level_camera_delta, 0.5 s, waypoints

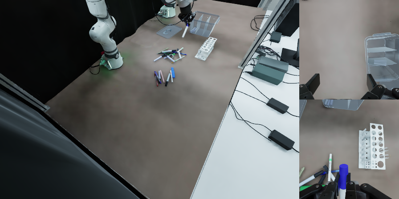R 270 570 1083, 32 93 18, 83 -18 -53, 14. L 670 384 1560, 3 100 6, -61 7 -79, 88. Camera 862, -5 83 55, 100 6 0

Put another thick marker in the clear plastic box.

R593491720528511474486 L500500500
